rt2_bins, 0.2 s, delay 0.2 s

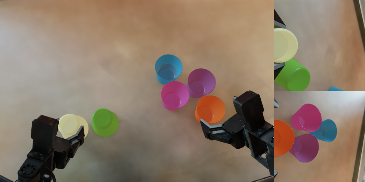R 260 -187 116, 67 24 -70, 34 -94 0, 100. L 312 202 88, 61 -35 -71, -50 -87 0, 60. Camera 158 53 869, 26 -6 -96, -24 -97 0

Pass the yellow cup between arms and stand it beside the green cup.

0 133 130 123 128 128 128 17 127 128 125 128 128 128 138
